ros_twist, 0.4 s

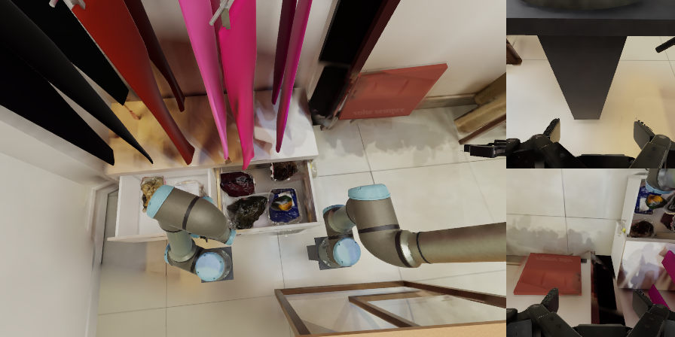R 268 -577 1103, 48 0 -88, -4 100 -2, 88. L 124 316 305, -54 0 -84, 1 100 0, 87. Camera 41 109 1764, 32 -3 -95, -10 -100 0

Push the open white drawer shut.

right_twist: {linear: {x: 0.000, y: 0.000, z: 0.000}, angular: {x: 0.00, y: 0.00, z: 0.00}}
right_gripper: {position: 0.088}
left_twist: {linear: {x: 0.026, y: -0.002, z: 0.002}, angular: {x: 0.00, y: -0.08, z: 0.00}}
left_gripper: {position: 0.088}
